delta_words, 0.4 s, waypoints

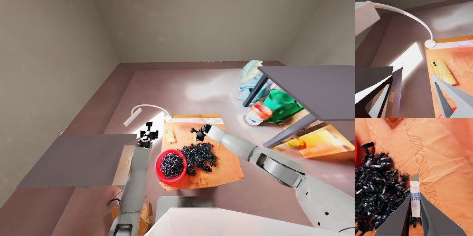R 184 853 444, -25 97 8, 42 3 91, 17. L -228 714 447, -9 58 81, 99 15 0, 89. Base. Camera 938, 0 77 64, 100 0 0

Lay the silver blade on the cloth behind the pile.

R left 27 down 27 away 21 cw 5 close 17 B500500500
